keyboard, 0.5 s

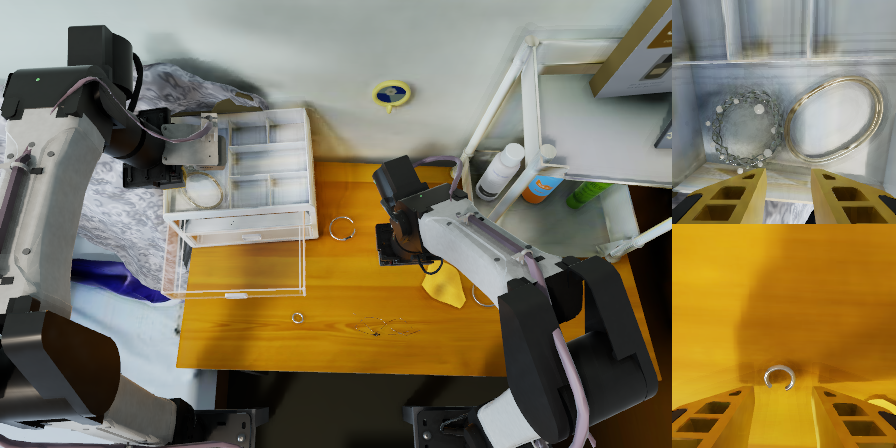R 116 753 231, 0 100 10, 100 -1 6, 32. L -233 581 314, 14 96 23, 7 22 -97, 24. Camera 776, 0 94 35, 100 0 0

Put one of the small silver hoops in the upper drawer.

R> w1 x1 L> d2 f4 w4 e3 j1 x4
